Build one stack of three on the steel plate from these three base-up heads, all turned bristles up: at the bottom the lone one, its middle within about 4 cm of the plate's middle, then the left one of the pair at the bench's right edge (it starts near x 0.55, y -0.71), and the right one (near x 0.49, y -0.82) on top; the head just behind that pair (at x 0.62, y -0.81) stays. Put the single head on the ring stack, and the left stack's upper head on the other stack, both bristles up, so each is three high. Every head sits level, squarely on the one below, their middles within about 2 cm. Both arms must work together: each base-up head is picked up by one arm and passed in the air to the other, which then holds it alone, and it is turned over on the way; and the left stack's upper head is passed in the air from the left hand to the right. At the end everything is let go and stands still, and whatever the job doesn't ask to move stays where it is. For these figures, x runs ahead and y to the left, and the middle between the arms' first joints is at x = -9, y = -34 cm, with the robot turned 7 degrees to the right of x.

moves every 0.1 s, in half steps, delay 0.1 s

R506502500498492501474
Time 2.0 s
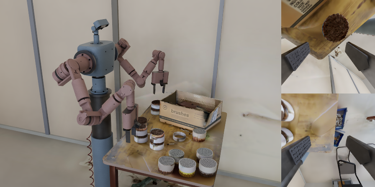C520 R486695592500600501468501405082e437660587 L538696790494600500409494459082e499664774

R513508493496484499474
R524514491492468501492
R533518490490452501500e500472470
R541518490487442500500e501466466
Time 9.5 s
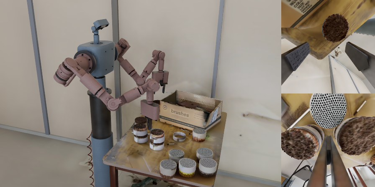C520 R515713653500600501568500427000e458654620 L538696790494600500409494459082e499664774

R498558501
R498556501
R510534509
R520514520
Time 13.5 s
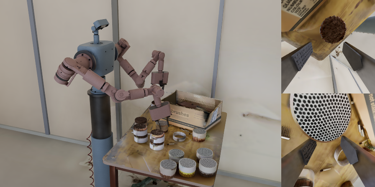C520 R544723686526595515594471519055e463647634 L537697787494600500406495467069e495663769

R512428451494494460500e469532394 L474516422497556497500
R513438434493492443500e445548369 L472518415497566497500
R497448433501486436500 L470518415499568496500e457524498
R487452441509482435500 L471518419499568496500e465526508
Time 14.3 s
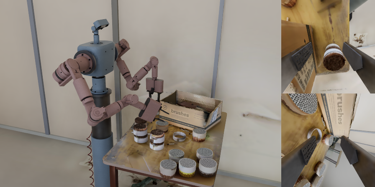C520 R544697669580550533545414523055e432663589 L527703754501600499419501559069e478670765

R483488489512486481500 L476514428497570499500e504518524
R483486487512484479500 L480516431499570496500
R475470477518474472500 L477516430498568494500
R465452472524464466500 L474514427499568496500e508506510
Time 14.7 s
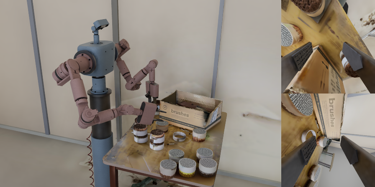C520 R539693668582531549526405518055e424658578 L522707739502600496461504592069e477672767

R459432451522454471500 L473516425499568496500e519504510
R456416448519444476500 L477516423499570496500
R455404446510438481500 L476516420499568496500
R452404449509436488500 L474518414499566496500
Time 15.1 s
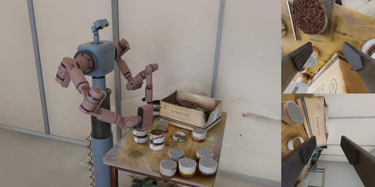C520 R530679659562506578505400504055e433630565 L516710722502600494513506599069e479672767

R461416457504444492500 L474516422499556496500e526488495
R469430466503452497500 L477512430497548497500e533486497
R479450478502468499500 L487508452499536496500
R485468488501480497500 L490506467499520498500
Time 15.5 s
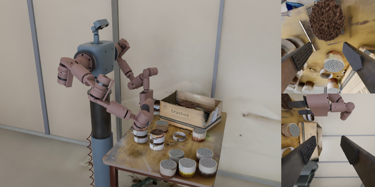C520 R522662651529500596501400500055e443618568 L511713706502600491551507586069e482670765

R494486494501490497500 L495502485500510500500
L499500496e514498504
Le513500506
hold
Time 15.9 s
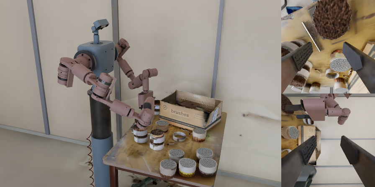C520 R521659649522499598499400499055e446618571 L509713703501600490557507582069e483669764

hold
hold
R500500500500500500526 L501516502
R500500500500500500526 L501532502
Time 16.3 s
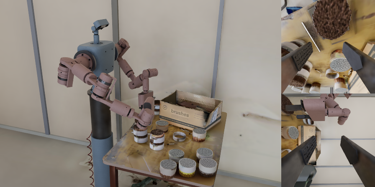C520 R521659649522499598499400499065e446618571 L510714703502600490557507582069e484669765

R500500500500500500508 L501552504
L502566506e503522533
L498564507e508520533
L497554510
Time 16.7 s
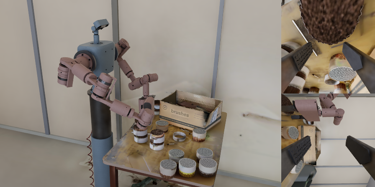C520 R521659649522499598499400499081e446618571 L510725703502600490557507582069e483672769

L489530517
L480510522
L474502528
L469502539e499522539
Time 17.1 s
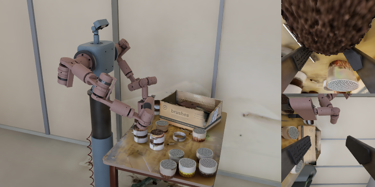C520 R521659649522499598499400499081e446618571 L508730706502599490557507582069e481676774

L469502543e500522542
L472502542
L477502531
L482502521
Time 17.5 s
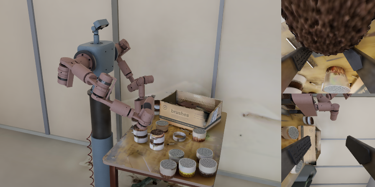C520 R521659649522499598499400499081e446618571 L502730714502599490557507582069e480680780

L493484509
L501464502
L504438505494496506500e533486497
L504420511489494512500e540484500
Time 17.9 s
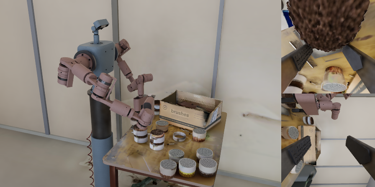C520 R521659649522499598499400499081e446618571 L500725717501599490557508582068e481680782

L501430538477492530500
L495446557465486544500
L494454572461482552500
L491454575459482557500
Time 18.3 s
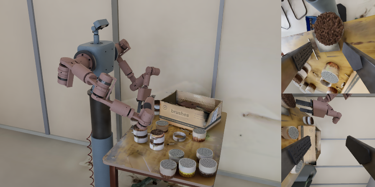C520 R521659649522499598499400499081e446618571 L499711725478593470545537581068e484681789

L485464571454478555500
L481476566450476550500
L468506554443472537500
L460532542441466525500e347532588
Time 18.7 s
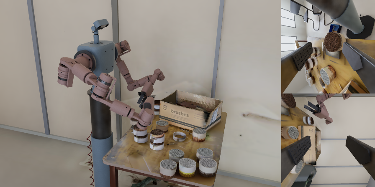C520 R521659649522499598499400499081e446618571 L496704739455562436514576564068e474686805

L447564525443462512500e314514568
L439588509445460500500
L442588497456464496500
L450578490464468496500
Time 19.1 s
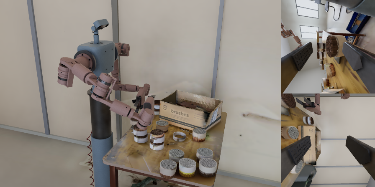C520 R521659649522499598499400499081e446618571 L487717742474527407501596527068e441689816

L465554491476478498500
L477534495485486501500
L490514497493494498500
L496504499
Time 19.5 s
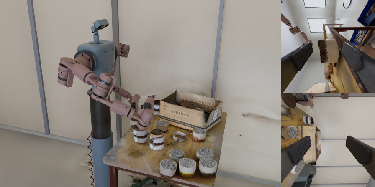C520 R521659649522499598499400499081e446618571 L480727741488511401502599511068e429687815

hold
hold
L500502489500500500506
L501504478500500500506
L503506461
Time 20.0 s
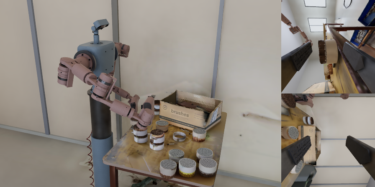C520 R521659649522499598499400499081e446618571 L481727740489511401502599511073e429686814

L503508448
L501504444
L498502446
L496500459
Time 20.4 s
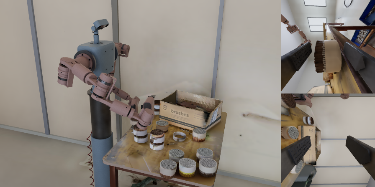C520 R521659649522499598499400499081e446618571 L481729729489511401501599511074e429686809

L497498469
L498498484
L499500496
L500500500
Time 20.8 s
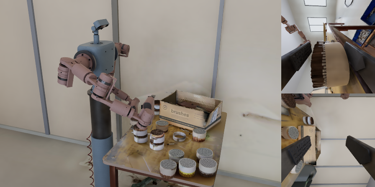C520 R521659649522499598499400499081e446618571 L481729724489511401501599510074e429686805

hold
L500500500498500501460
L500500500500500500460
L500500500500500500460
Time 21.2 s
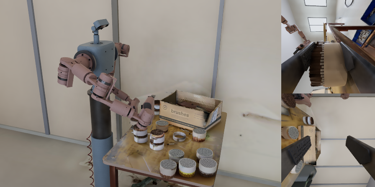C520 R521659649522499598499400499081e446618571 L480729724489510401501599510051e429686805

L500500500500500500460
L500500500500500500460
hold
hold
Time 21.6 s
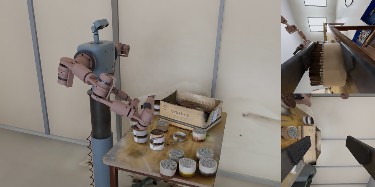C520 R521659649522499598499400499081e446618571 L480729724489510401501599510050e429686805

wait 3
L498484501
L498466501
L500444494
L502426487
L521416457497496499490
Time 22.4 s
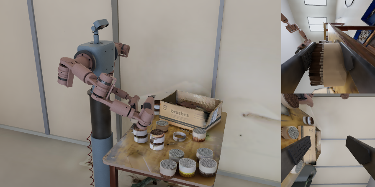C520 R521659649522499598499400499081e446618571 L481721724489511401500599512050e426685804

L539412431495496498490
L547410417493496498490e520500461
L551410416493496498490e526502465
L549410417495496498490
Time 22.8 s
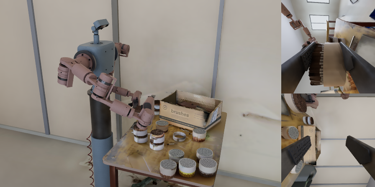C520 R521659649522499598499400499081e446618571 L488703710492508401499600508050e427684796

L551410416495496498490
L551408416495496498490e544502463
L551408416495496498490e549502470
L549410417494498496490
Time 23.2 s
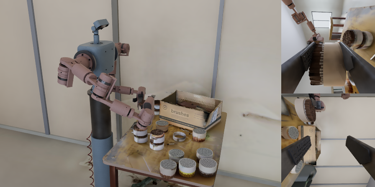C520 R521659649522499598499400499081e446618571 L499684692495505400498600505050e434683786

L549410417494496496490
L547414422495496498490e557494465
L542420428495498498490e562496478
L531442449497498497490
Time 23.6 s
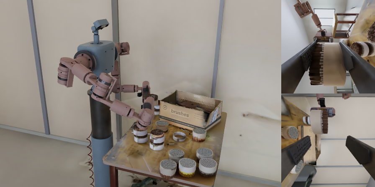C520 R521659649522499598499400499081e446618571 L509666675498501400499600501050e445682778

L518462468
L507482485e522504507
L502492495e514508516
hold
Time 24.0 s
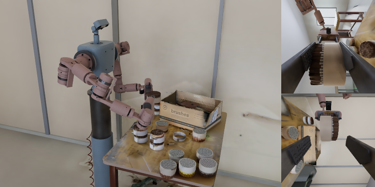C520 R521659649522499598499400499081e446618571 L512660669498500400499600500050e451682776

hold
hold
hold
R499500515
R498500530
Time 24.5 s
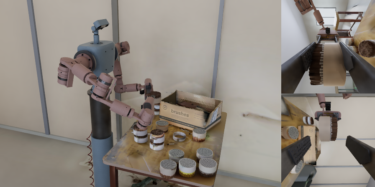C520 R520659650522499598500400499081e446618571 L512660669498501400499600501050e452682777

R498500549
R499500564
R500500555
R504500541
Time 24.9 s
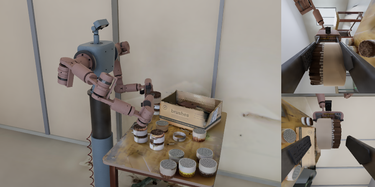C520 R520660660522499598500400499081e447617571 L512660669498501400499600501050e452682777

R505500520
R500500506
hold
hold
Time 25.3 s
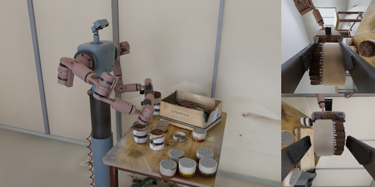C520 R520660665521499598500400499081e448617573 L512660669498501400499600501050e452682777

hold
R502500499500500500460
R500500500500500500460
R500500500498500501460
R500500500500500500460
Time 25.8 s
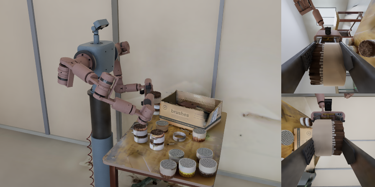C520 R521659665521499598500400499050e448617573 L512660669498501400499600501049e452682777

R500500500500500500460
R500500500500500500460
hold
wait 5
L500500500498500501534
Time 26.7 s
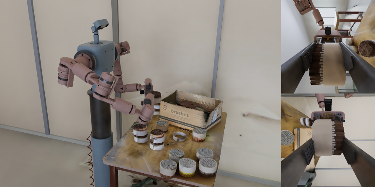C520 R521659665521499598500400499050e448617573 L512660670498501400499600501049e452682777

L500500500498500501534
L500500500500500500523
hold
hold
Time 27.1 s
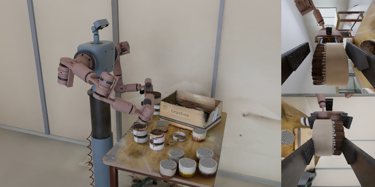C520 R521660665521500598500400500050e448617573 L512660669498500400500600500082e452682778

hold
L491502516
L484502531
L482500562e491526565
L482502587e493532587
R502510489494502502490 L514508610
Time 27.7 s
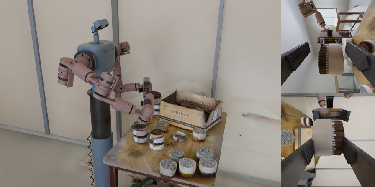C520 R521660665521500598500400500050e448617572 L510659679499499400500600499082e451685785

R503522480491504503490 L544508618
R508544457481510507490 L557504620
R510562439474512509490 L560502621
R514578419465516510490 L558502622
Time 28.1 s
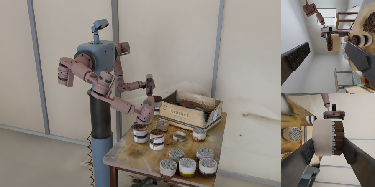C520 R522667659526510596504401510050e446614570 L517659702499499400500600499082e457689800

R513586411460518512490 L557502620
R513576417464516511490 L554502610e545496548
R512568428469514509490 L551502603e542494540
R508548451479510507490 L537500574
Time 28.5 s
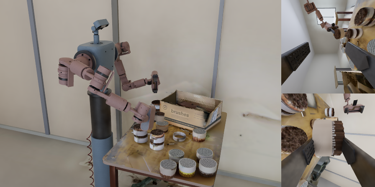C520 R525684641535537586515407534050e443606566 L528660726499500400500600500082e466689812

R503530467485506505490 L524500549
R503514484492502503490 L511500524
R501502497 L505500507
hold
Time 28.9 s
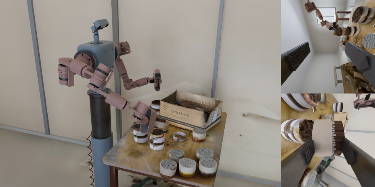C520 R526690635537546581519411542050e443604566 L533660735499500400500600500082e470688817

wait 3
R500512506
R502522512
R502532516
R500540519
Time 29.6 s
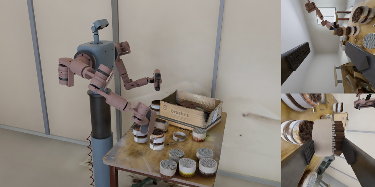C520 R526692637537546581520411542050e444605567 L533660735499500400500600500082e470688817

R498532513
R498522507
R500510500
hold
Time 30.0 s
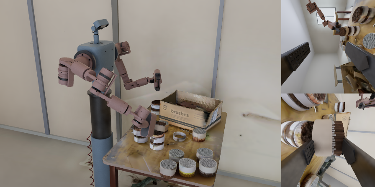C520 R526698639537546581520411541050e445610568 L533660735499500400500600500082e470688817

hold
hold
R500500500499500498522
R500500500500500500522
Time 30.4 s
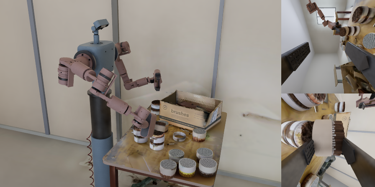C520 R526698639537546581520411542053e445610568 L533660735499500400500600500082e470688817

R500500500500500500515
hold
hold
hold
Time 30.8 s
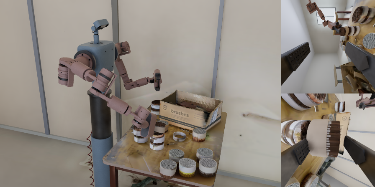C520 R526698639537546581519411542071e445610568 L533660735499500400500600500082e470688817

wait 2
R498502494
R496504489
R492506484
R491508480
R489508474
R487506471
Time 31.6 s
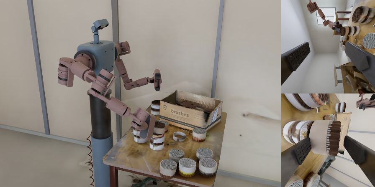C520 R524699636537546581519411542071e444611567 L533660735499500400500600500082e470688817

R485504465
R482502462
R483494459
R483484459
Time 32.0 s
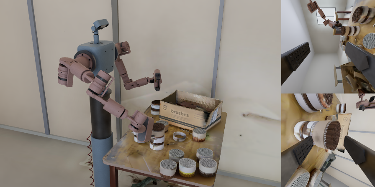C520 R521700629537546581519411541071e441612565 L533660735499500400500600500082e470688817

R489490476
R497498491
hold
hold
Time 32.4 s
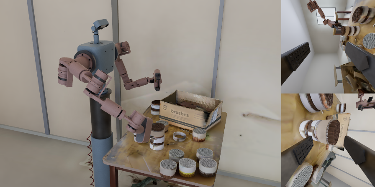C520 R520698624538546580519411542071e438610563 L533660735499500400500600500082e470688817

hold
R486498507504500499511 L501508491505502496475
R470498517508500497511 L503516484511504490474
R441498532516498497500 L508530468523508481492
R416498545521498495500 L513544453531512474500
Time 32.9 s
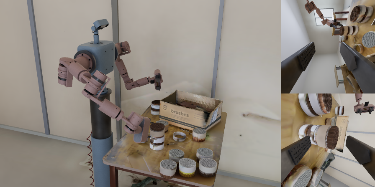C520 R515697627537542583517409538081e435612561 L533662732497506400505600506057e474687817

R399498555525498493500 L516552443540516464500
R389498559528498494500 L518558436547518460500
R390504567528500494500 L520558438548520457500
R391510575526500495500 L520556438550520455500
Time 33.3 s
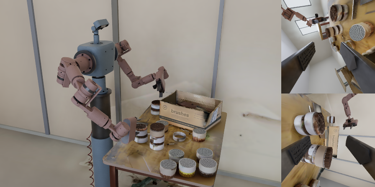C520 R494697640537524590510403522081e423621556 L536674720491538408533589533057e489683813

R400514584524502496500 L520554438550520455500e571458437
R408520592522502496500e446580511 L520554438550520455500e562454425
R420526603518504498500 L518550438548520457500
R431532610514506497500 L518550438550520457500
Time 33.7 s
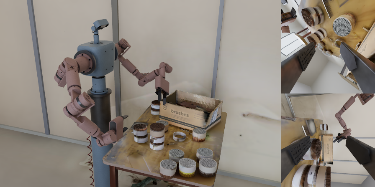C520 R474699658539506592504400505081e412636557 L540688708497571430563556554057e503674801

R448540616509506501500 L520552436550520457500
R461544622507508502500 L520552436550520455500
R477546625503510501500 L516550433548520455500
R490550627499510504500 L518552430548522457500
